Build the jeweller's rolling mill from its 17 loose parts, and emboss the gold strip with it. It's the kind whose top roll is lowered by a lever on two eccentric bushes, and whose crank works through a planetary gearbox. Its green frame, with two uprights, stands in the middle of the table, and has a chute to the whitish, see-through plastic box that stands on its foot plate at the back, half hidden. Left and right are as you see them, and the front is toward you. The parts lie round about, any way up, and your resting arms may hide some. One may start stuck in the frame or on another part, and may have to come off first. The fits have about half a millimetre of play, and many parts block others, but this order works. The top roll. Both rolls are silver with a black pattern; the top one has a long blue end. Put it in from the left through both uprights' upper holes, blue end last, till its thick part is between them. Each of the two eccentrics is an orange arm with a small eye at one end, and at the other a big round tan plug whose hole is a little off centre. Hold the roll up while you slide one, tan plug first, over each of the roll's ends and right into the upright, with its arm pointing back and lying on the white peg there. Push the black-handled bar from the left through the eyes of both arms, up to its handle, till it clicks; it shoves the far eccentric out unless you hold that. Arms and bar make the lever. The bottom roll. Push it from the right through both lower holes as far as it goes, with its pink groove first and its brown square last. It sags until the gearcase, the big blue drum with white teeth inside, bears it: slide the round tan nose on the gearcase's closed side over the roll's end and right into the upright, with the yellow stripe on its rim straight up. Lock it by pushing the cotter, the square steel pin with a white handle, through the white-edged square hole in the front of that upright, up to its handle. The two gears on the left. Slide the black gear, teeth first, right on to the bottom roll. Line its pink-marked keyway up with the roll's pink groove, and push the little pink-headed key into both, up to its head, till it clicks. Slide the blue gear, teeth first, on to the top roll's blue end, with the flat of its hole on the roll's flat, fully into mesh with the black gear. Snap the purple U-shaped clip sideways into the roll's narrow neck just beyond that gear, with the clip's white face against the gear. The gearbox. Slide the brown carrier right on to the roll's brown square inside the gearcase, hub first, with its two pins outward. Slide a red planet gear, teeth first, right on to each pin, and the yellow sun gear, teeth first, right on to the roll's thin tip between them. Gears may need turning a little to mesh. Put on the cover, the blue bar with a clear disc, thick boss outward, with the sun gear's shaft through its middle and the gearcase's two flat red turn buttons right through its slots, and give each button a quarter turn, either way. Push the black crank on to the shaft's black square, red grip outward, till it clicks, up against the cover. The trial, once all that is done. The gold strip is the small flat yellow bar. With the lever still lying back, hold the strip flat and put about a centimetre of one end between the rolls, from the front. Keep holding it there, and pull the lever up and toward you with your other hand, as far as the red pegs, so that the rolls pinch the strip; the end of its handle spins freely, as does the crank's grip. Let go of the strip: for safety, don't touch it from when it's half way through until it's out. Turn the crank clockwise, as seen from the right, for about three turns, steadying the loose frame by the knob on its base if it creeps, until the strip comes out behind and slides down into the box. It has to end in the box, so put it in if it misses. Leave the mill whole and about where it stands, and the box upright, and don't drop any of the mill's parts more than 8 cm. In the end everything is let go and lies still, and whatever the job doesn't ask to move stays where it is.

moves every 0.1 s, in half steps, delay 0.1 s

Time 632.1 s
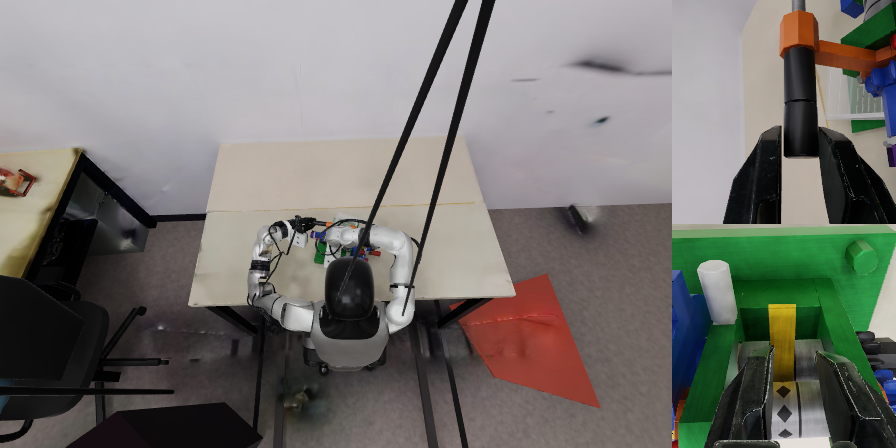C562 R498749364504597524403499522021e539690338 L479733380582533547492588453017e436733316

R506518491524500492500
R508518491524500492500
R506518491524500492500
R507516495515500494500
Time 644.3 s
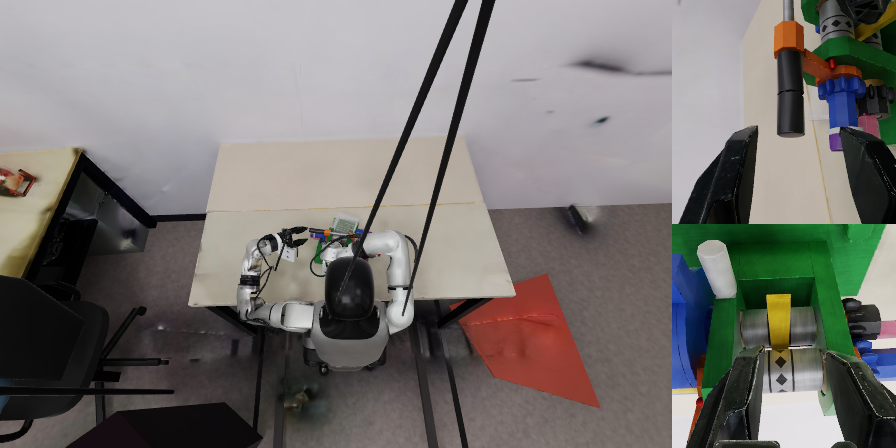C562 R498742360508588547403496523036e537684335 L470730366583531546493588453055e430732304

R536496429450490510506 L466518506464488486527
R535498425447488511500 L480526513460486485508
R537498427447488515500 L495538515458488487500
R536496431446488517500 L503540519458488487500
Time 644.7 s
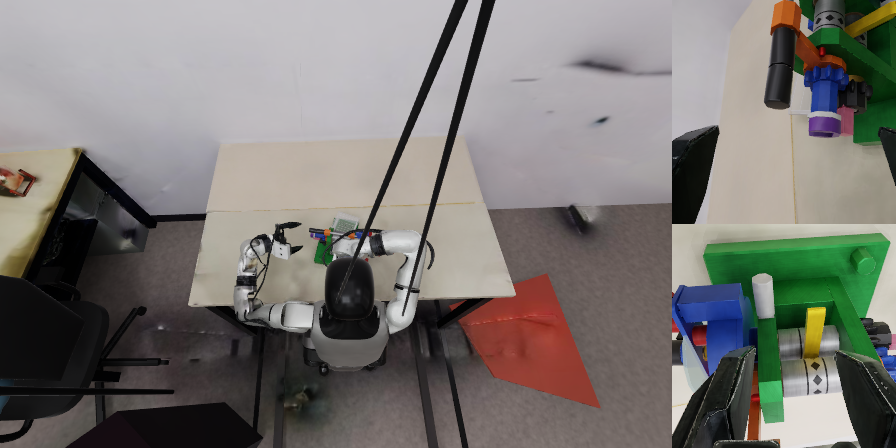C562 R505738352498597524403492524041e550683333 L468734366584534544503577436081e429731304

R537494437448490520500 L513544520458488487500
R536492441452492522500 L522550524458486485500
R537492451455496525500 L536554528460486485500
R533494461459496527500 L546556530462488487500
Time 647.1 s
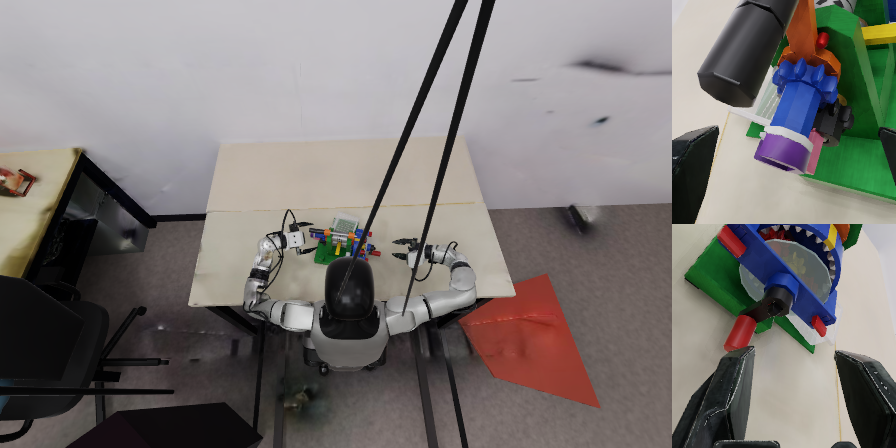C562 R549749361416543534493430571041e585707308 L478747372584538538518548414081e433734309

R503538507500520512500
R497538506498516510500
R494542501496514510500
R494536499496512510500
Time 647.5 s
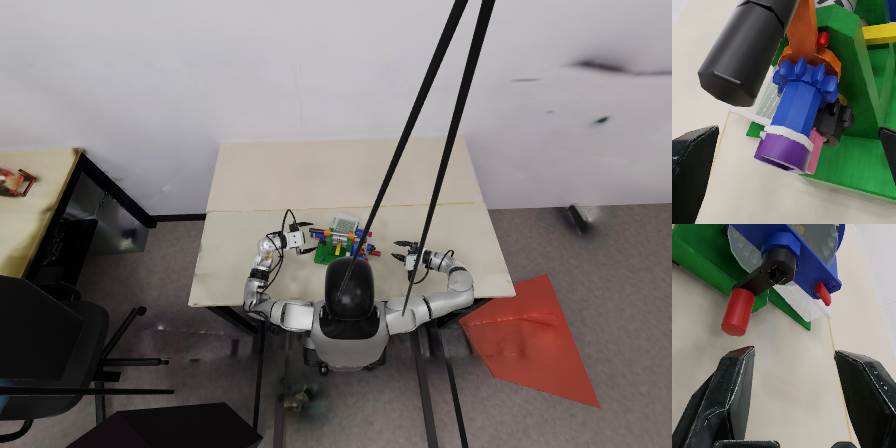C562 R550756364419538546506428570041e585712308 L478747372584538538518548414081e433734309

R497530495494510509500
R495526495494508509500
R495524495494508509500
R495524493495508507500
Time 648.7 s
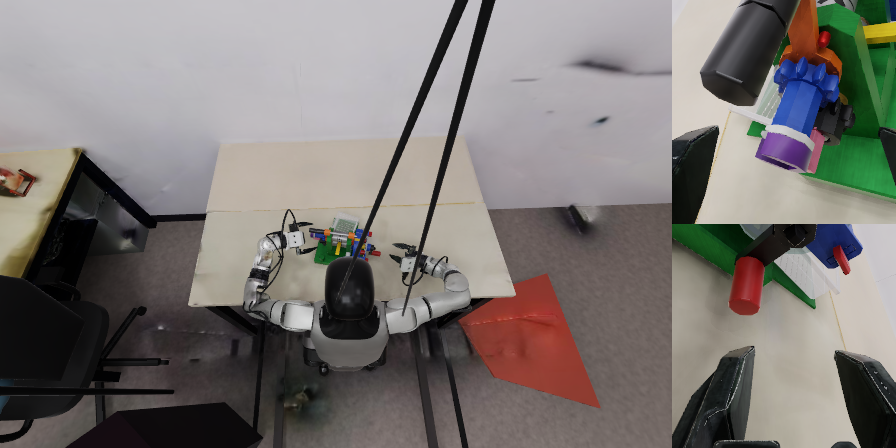C562 R551763365423537553513428569041e585716309 L478747372584538538518548414081e433734309

R492504488494500509500
R492506488494500509500
R492506488494500509500
R492506488494500509500
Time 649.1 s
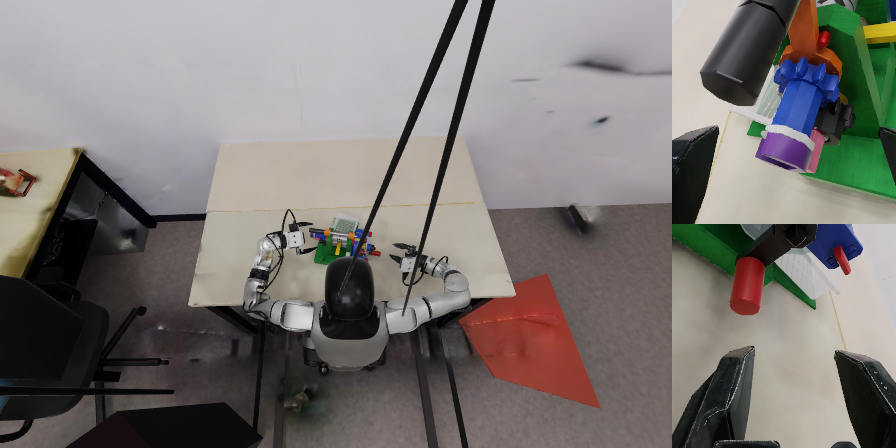C562 R551763365423537553513428569041e585717309 L478747372584538538518548414081e433734309

R494506489494500509500
R492504488494500509500
R492504488495502507500
R492504486495502507500
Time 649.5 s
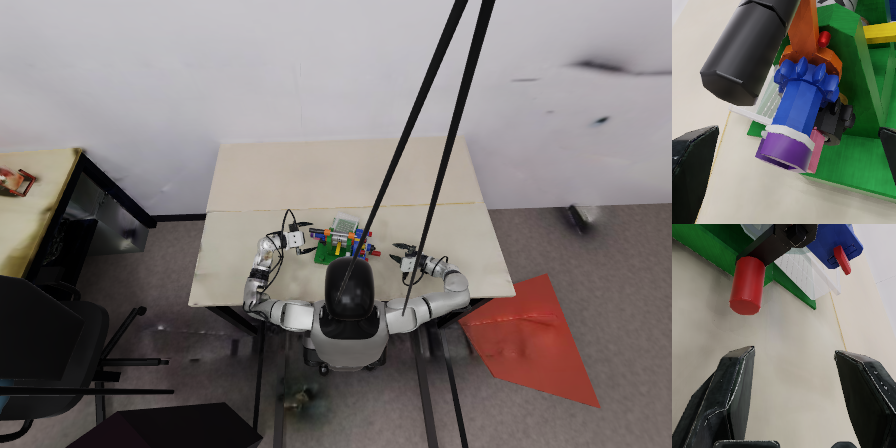C562 R551763366423537553513428569041e585717309 L478747372584538538518548414081e433734309

R496504489495502507500
R496506487495500507500
R496508487495500507500
R494506487495500507500
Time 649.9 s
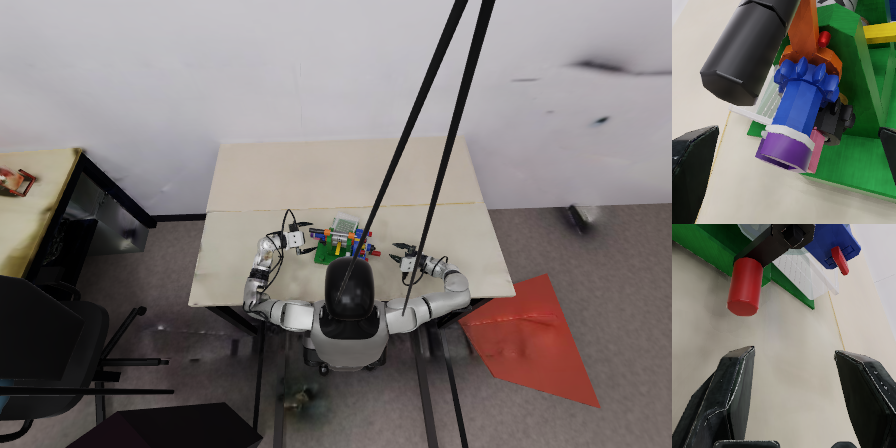C562 R551762366423536553513428568041e585716309 L478747372584538538518548414081e433734309

R492508486493500507500
R492508486492500509500
R494508487495500507500
R494504489494500509500
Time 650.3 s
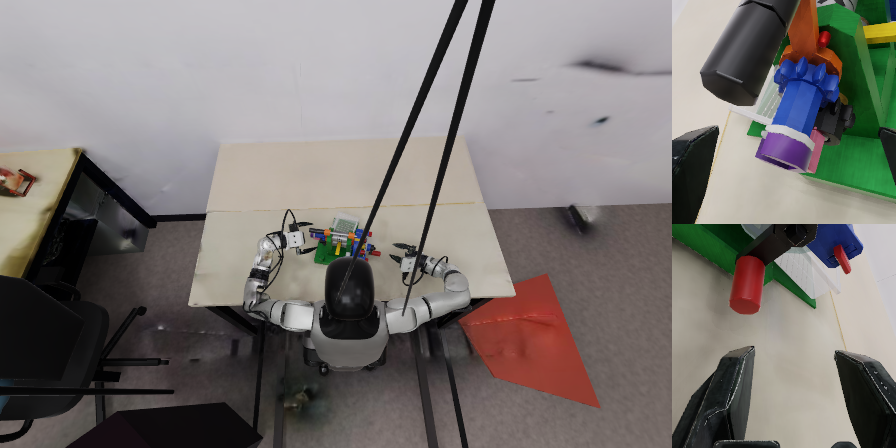C562 R551763366423537553513428568041e585717309 L478747372584538538518548414081e433734309

R492506488494500509500
R492506486495500507500
R492506488495500507500
R494506489495502507500
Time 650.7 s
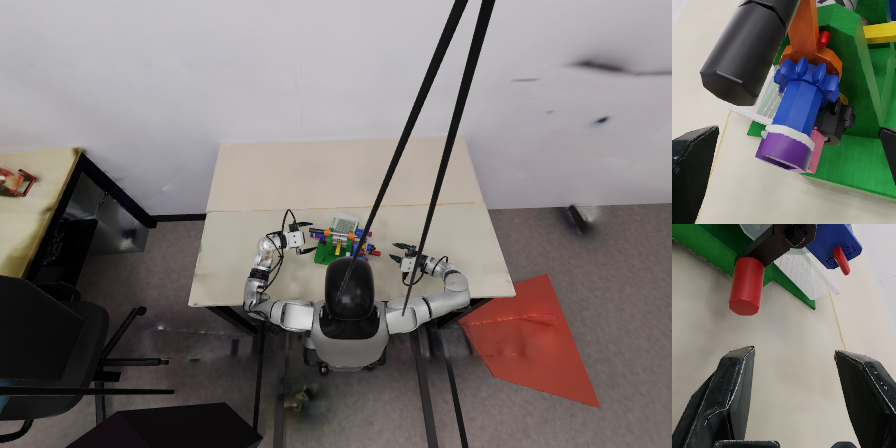C562 R551763366423536553513428568041e585717309 L478747372584538538518548414081e433734309

R496506487495502507500
R494506487495500507500
R494506487495500507500
R496508487493500507500
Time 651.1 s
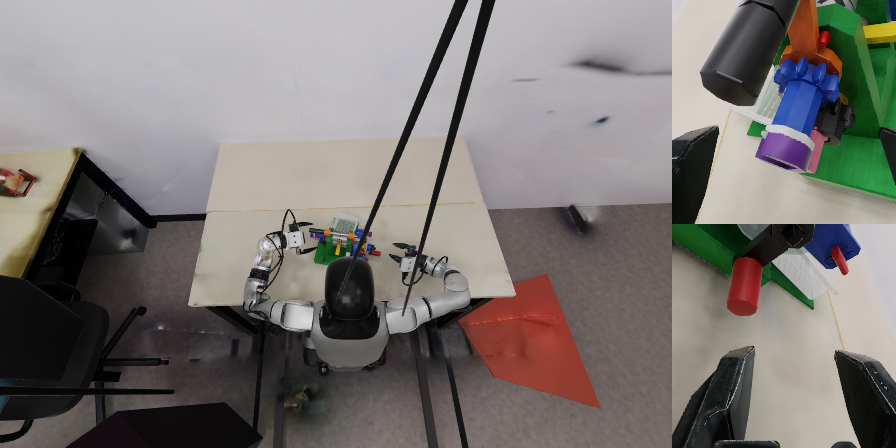C562 R550763366423536553513428568041e585717309 L478747372584538538518548414081e433734309

R494506487493500507500
R494506487495500507500
R494504489494500509500
R496506489495502507500
R492506486495500507500
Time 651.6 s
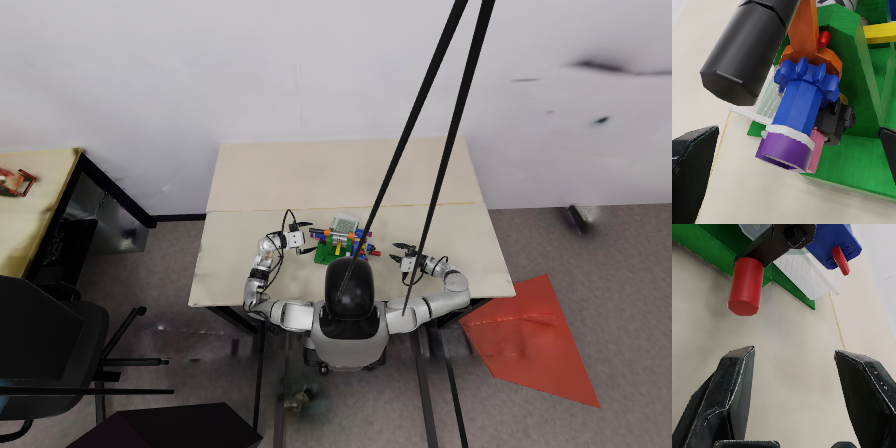C562 R551763366423536553513428568042e585717309 L478747372584538538518548414081e433734309

R492506486494500509500
R494506487495500507500
R494506487495500507500
R494508487493500507500
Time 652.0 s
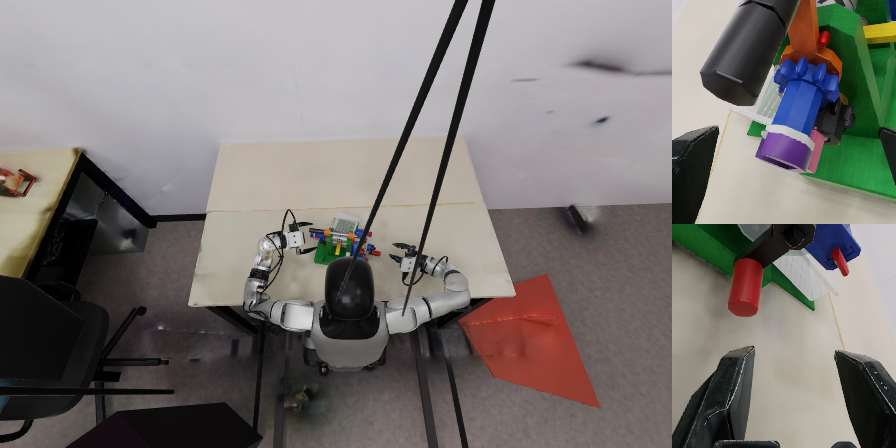C562 R550762366423536553513428568042e585717309 L478747372584538538518548414081e433734309

R496508487493502507500
R494506487495502507500
R494506489495502507500
R496506487495502507500
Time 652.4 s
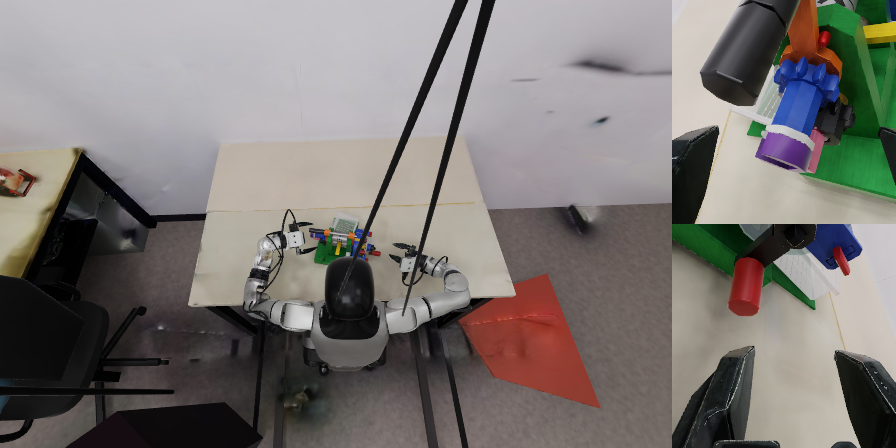C562 R550762366423536553513428568042e585717309 L478747372584538538518548414081e433734309

R496508487493500507500
R496508487493500507500
R496508487493500507500
R494506489494500509500
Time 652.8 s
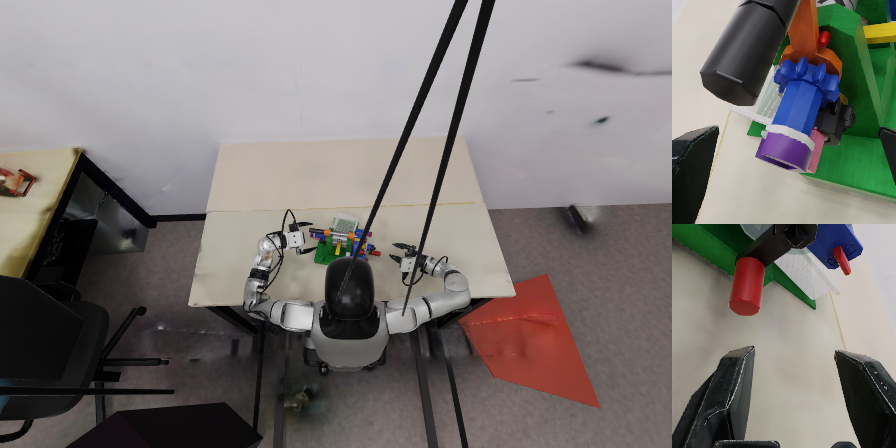C562 R551763366423537553513428569042e585717309 L478747372584538538518548414081e433734309

R492506486494500509500
R492506486494500509500
R492504486494502509500
R494506487495502507500
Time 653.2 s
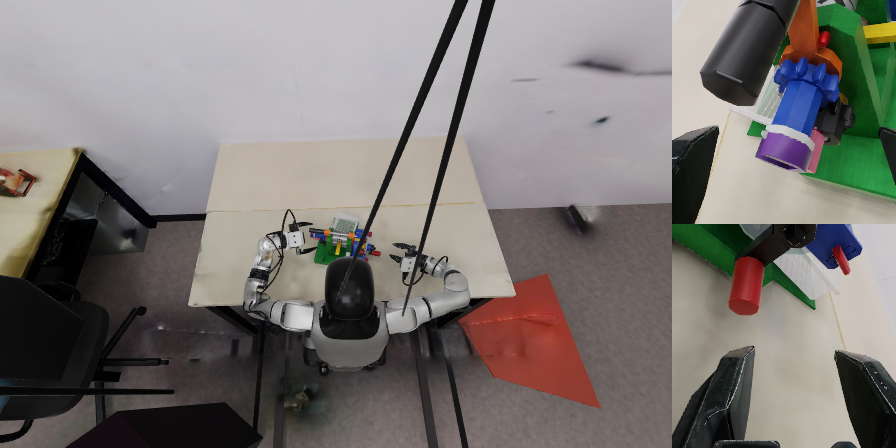C562 R551763366423536553513428568042e585717309 L478747372584538538518548414081e433734309

R494506487495500507500
R496508487493500507500
R496508487493500507500
R494508487493500507500
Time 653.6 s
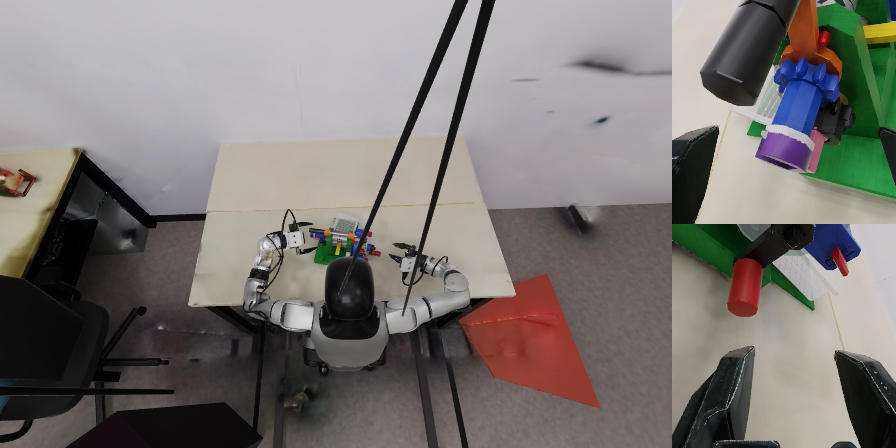C562 R550762366423536553513428568042e585717309 L478747372584538538518548414081e433734309

R494506489495502507500
R494506487495502507500
R485512483495502507500
R479516478495500505500
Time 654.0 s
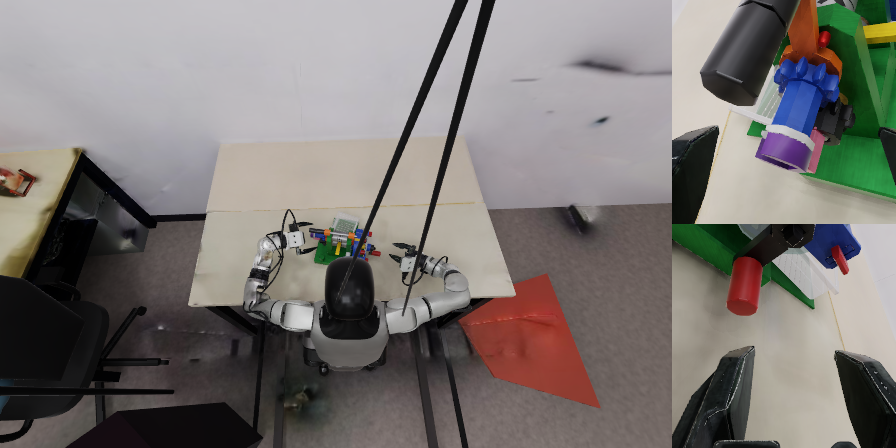C562 R550763366424536553513428568042e585717309 L478747372584538538518548414081e433734309

R475520478495500505500
R483516481495500505500
R485514481495500507500
R483514479493500507500
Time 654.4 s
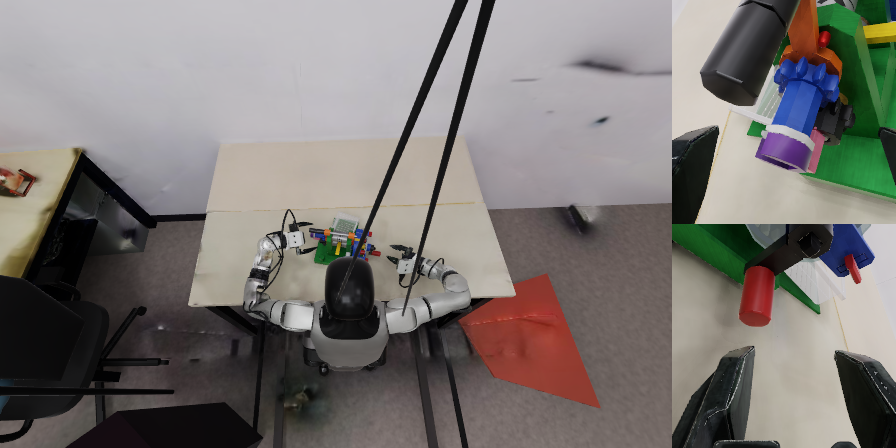C562 R548764365424536554513427567042e585717308 L478747372584538538518548414081e433734309

R479516478493500507500
R477516478493500505500
R481518479495502505500
R485514479495502507500
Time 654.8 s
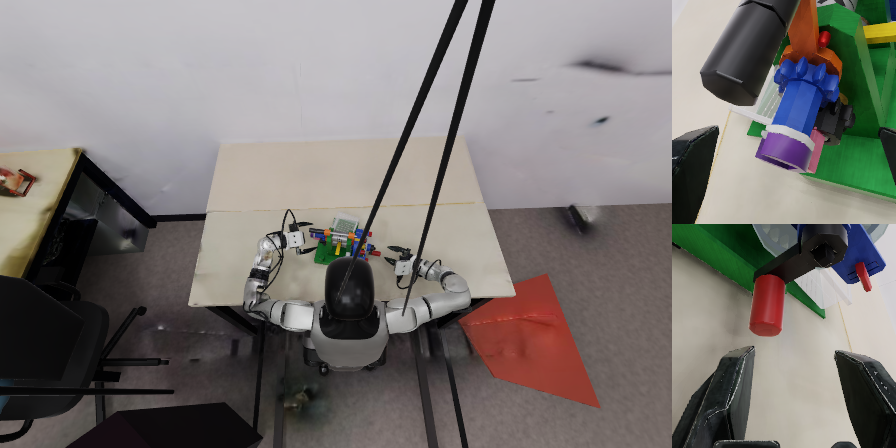C562 R546765364424537553512427567042e585717308 L478747372584538538518548414081e433734309

R491510482493500507500
R492508485493500507500
R492508485493500507500
R492506486493500507500
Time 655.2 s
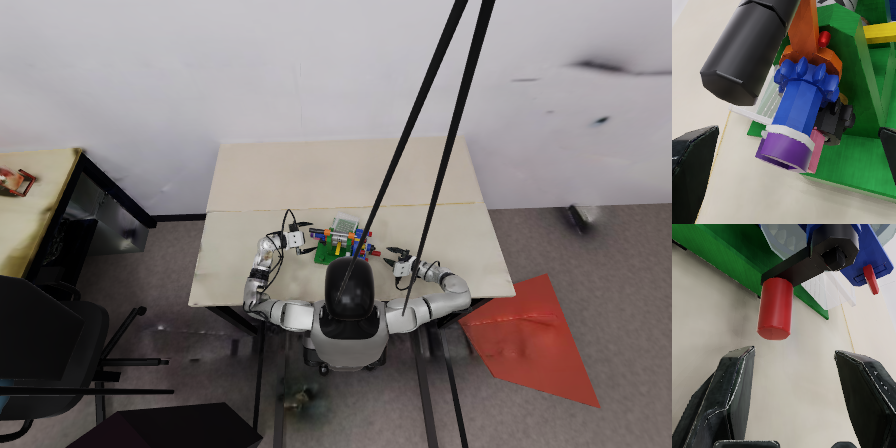C562 R545766363424537554512427567042e585717308 L478747372584538538518548414081e433734309

R492506485493500507500
R492506485492500509500
R492506485492500509500
R494506487493500507500
R492506486493502507500
R492506486492502509500
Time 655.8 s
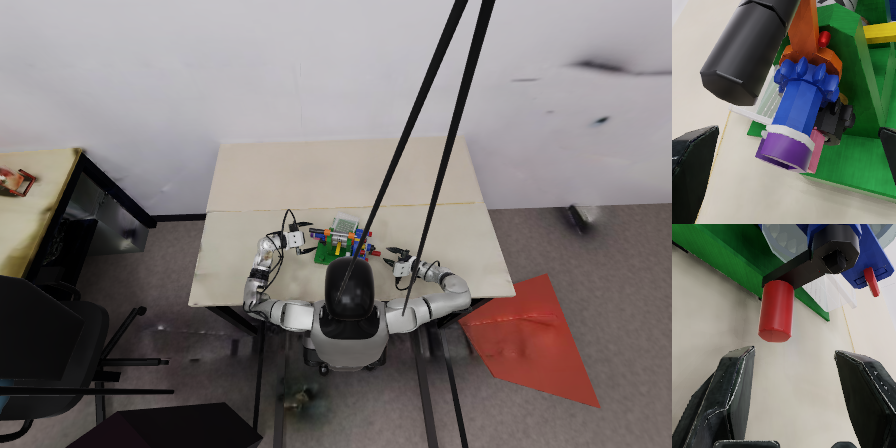C562 R545766363424537553511427567042e585717308 L478747372584538538518548414081e433734309

R494506487492502509500
R494506487494502509500
R494506487494500509500
R492506485492500509500
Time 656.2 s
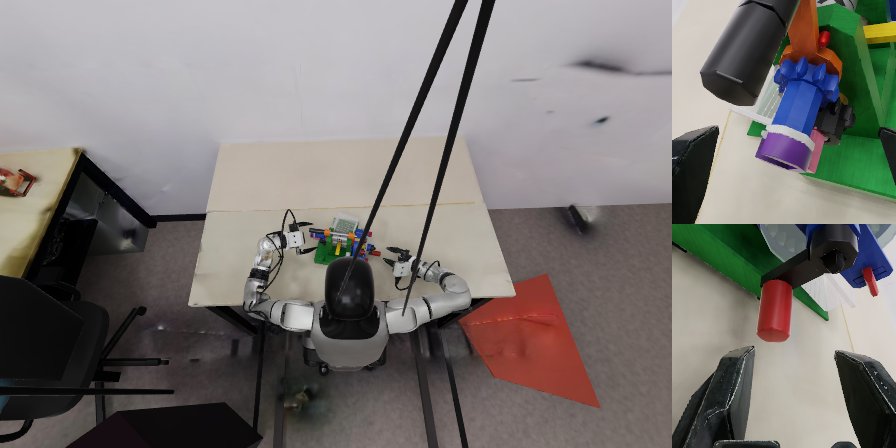C562 R545766363424537554512427567042e585717307 L478747372584538538518548414081e433734309

R493508483493500507500
R491508482493500507500
R492508485493500507500
R494508485493500507500
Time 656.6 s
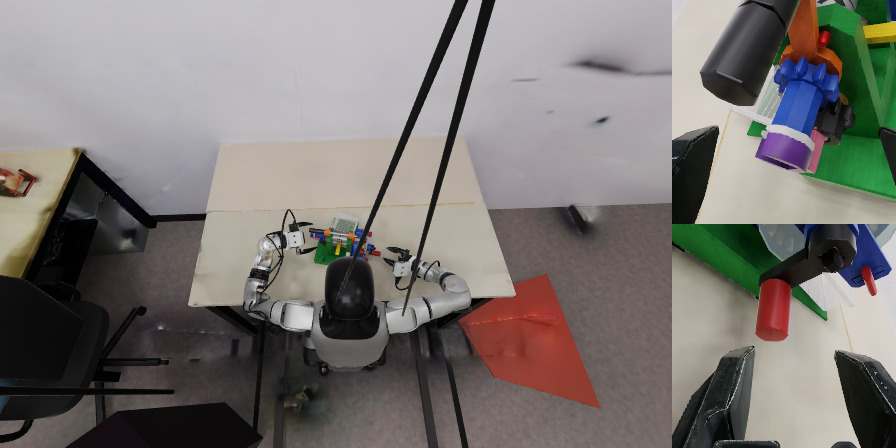C562 R545766363424537554512427567042e585717308 L478747372584538538518548414081e433734309

R494508485493500507500
R492508485493500507500
R492508485492500509500
R492508485493500507500
R492508485493500507500
R492508485493500507500
R492508485493500507500
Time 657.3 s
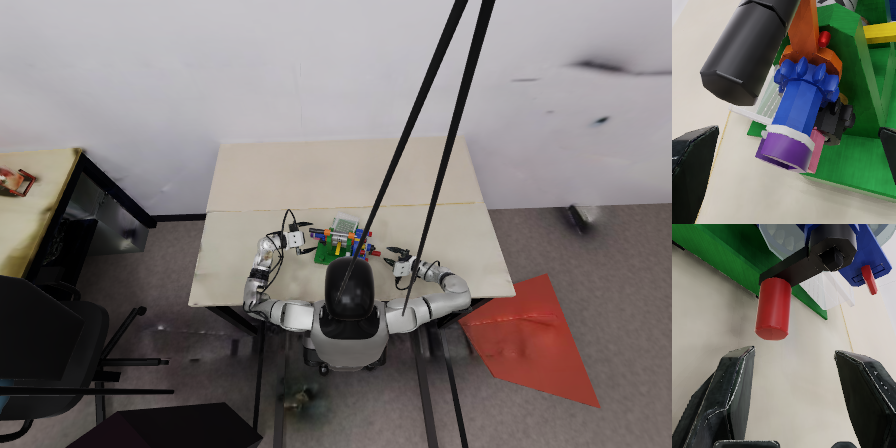C562 R545766363424537554512427567042e585717308 L478747372584538538518548414081e433734309

R478514486490500509500
R466520488490500510500
R459522489490500512500
R470518487490500512500
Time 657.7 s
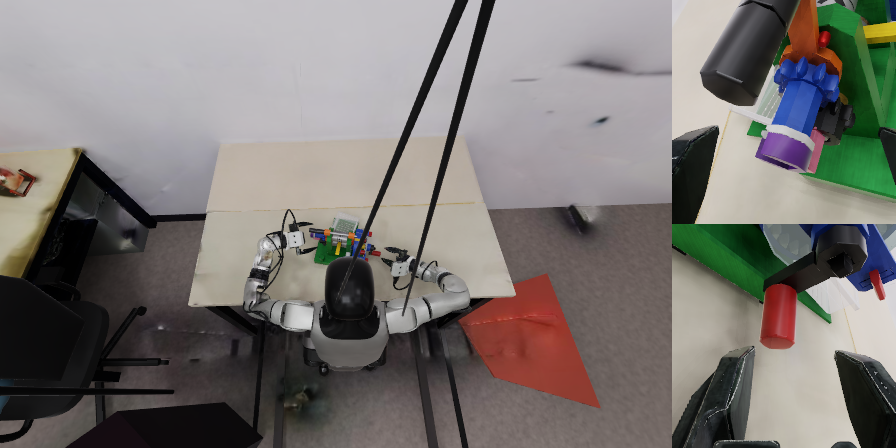C562 R542768364424536553512427568042e585718308 L478747372584538538518548414081e433734309

R475514490490500509500
R477512494490500509500
R477514494490500509500
R477516492490500509500
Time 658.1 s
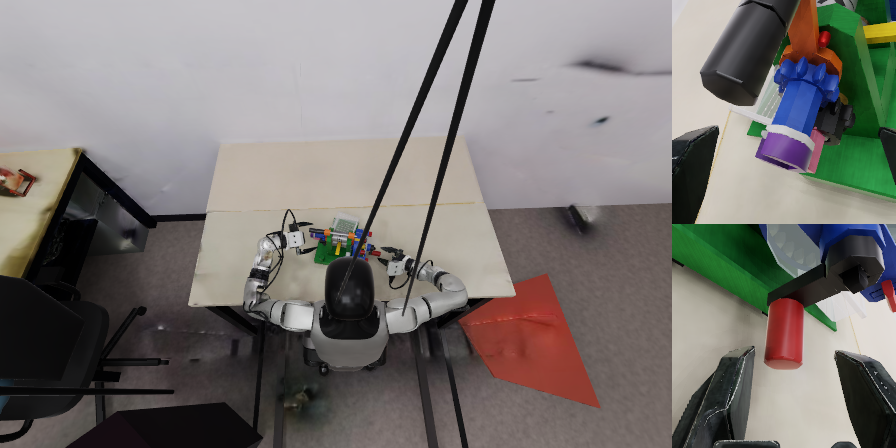C562 R539768365423536553513428568042e584720310 L478747372584538538518548414081e433734309

R481516493493502507500
R479514494493502507500
R481512491492500509500
R482508487492498509460
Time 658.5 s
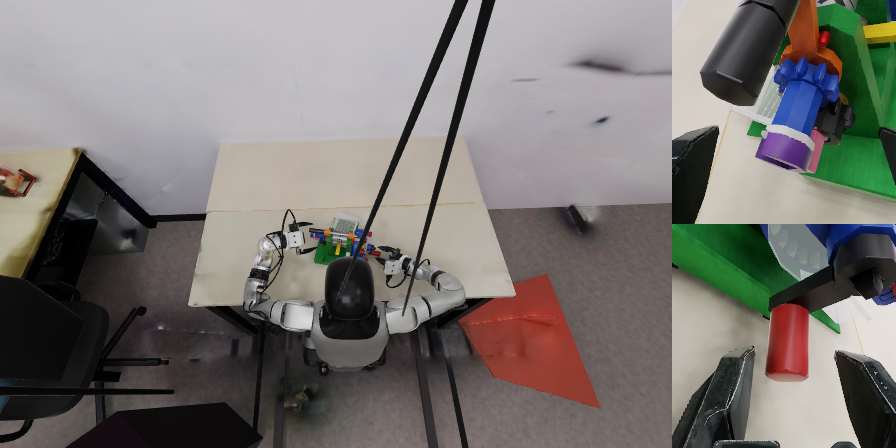C562 R537770366424536553513428568042e583721311 L478747372584538538518548414081e433734309

R488508486492500509460
R489506484492500509473
R491508484492500509481
R489506484492500509481
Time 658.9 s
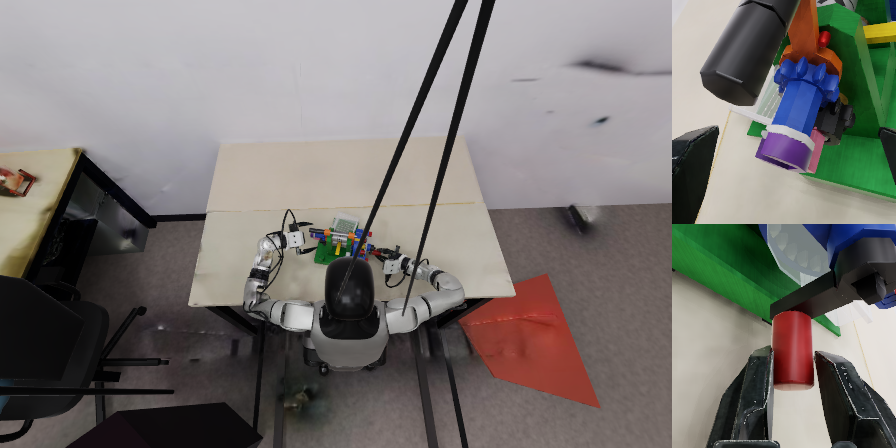C562 R537770367424536553513428568021e583721311 L478747372584538538518548414081e433734309

R491508484492500509481
R489508482490500509490
R491506484492500509490
R489506482492500509490
R489506482492500509490
R489508482492500509490
R489508482490498509490
R491508482490498509490
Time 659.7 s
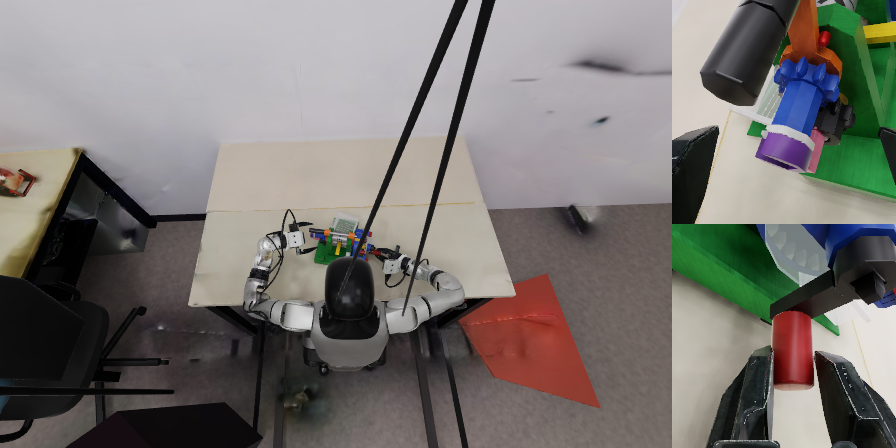C562 R537770367424536554513428568021e583721311 L478747372584538538518548414081e433734309

R489508482490498509490
R489506484492500509490
R489506484492500509490
R489506484492500509490
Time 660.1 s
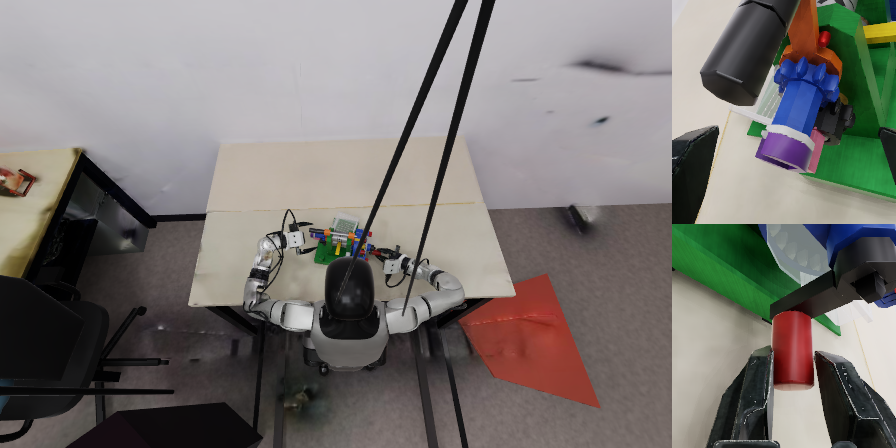C562 R537770367424537553513428568020e583721311 L478747372584538538518548414081e433734309

R489506484492500509490
R489506484492500509490
R489506484492500509490
R491506484492500509490
R489506482492500509490
R491506484493498507490
R491506484493498507490
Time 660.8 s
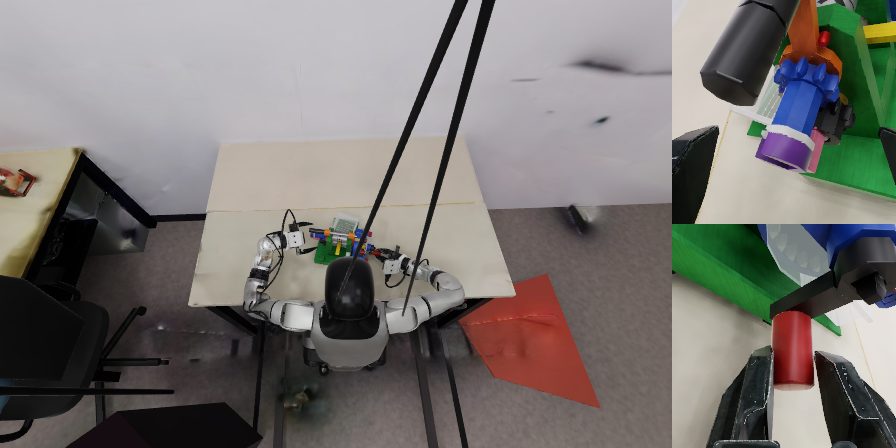C562 R537770366424536553514428568020e583721311 L478747372584538538518548414081e433734309

R492506486493498507490
R492506486495498505490
R492506486495500505490
R492506486495500505490
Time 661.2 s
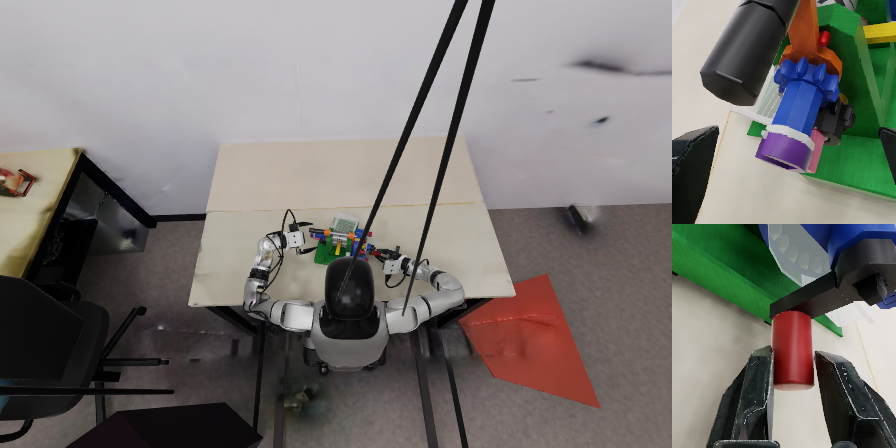C562 R537770366423536553514429569020e583721311 L478747372584538538518548414081e433734309

R490506486495498505490
R490506486495498505490
R492506486495498505490
R488500463495498505490
R486492441493498505490
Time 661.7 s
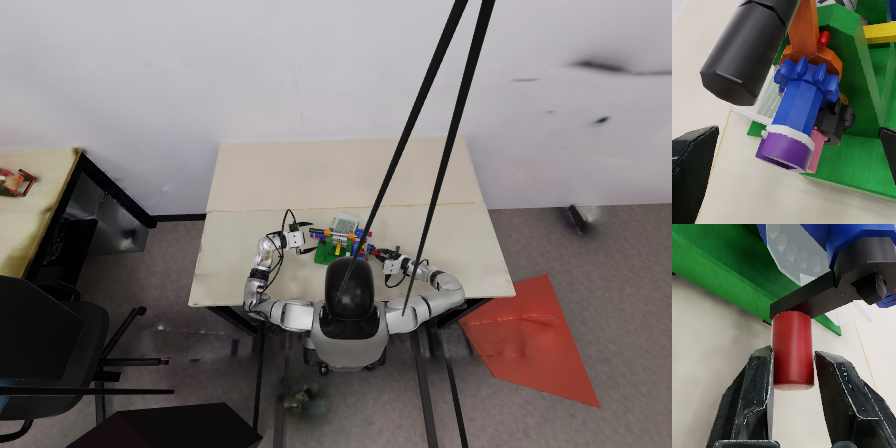C562 R537770366424536554515429568020e583721310 L478747372584538538518548414081e433734309

R482478430493498505490
R479468435495498505490
R479456448495496507490
R477448456494496509490
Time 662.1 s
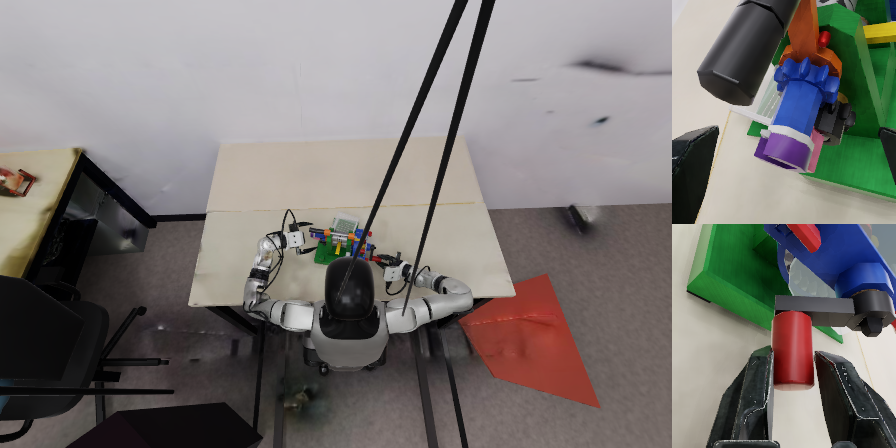C562 R536765358424537554514429569020e586714306 L478747372584538538518548414081e433734309

R482442475494498509490
R484438489494498509490
R488442508494498509490
R490446521494496509490
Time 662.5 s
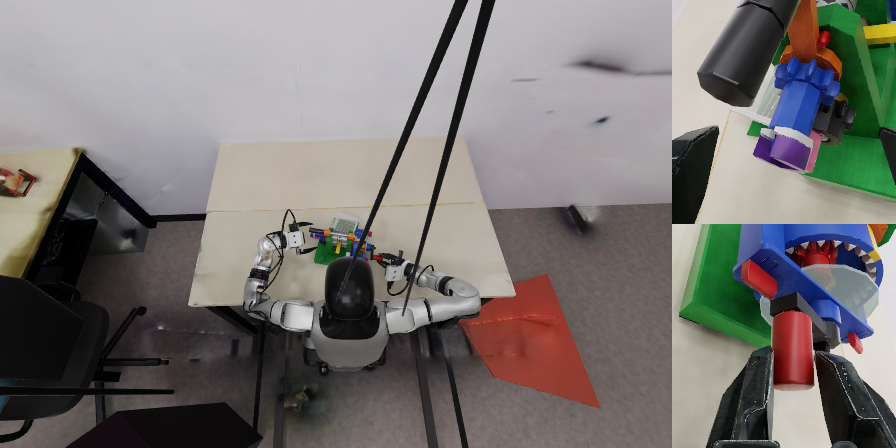C562 R537754357425538554513428569020e587706302 L478747372584538538518548414081e433734309

R494460535494496511490
R498466546496498511490
R499488551496498510490
R499506551494498509490
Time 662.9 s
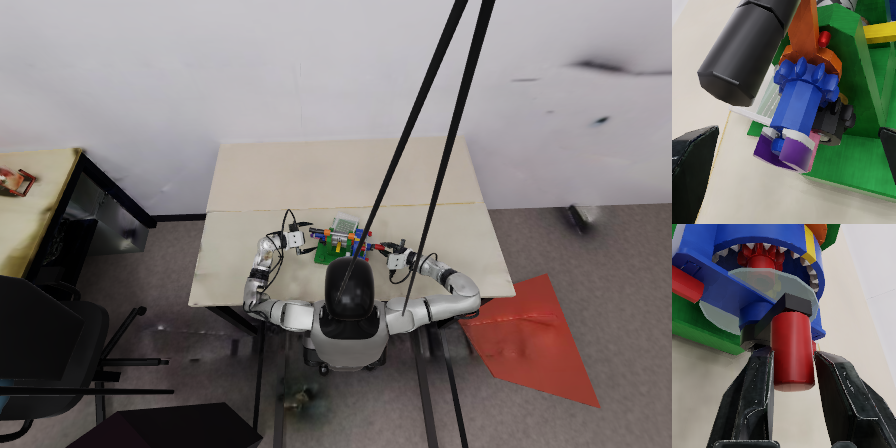C562 R538749364424537554514429569020e586706304 L478747372584538538518548414081e433734309

R502524547495498507490
R501538541495498507490
R498550526497496506490
R497558516497496506490
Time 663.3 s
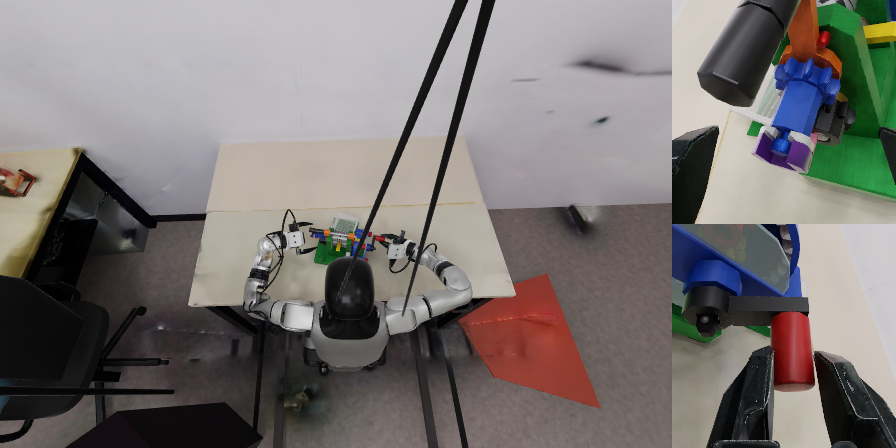C562 R539754375424537554515430569020e584713311 L478747372584538538518548414081e433734309

R495562495497496506490
R493564483497498504490
R490556466
R489548460e501530482
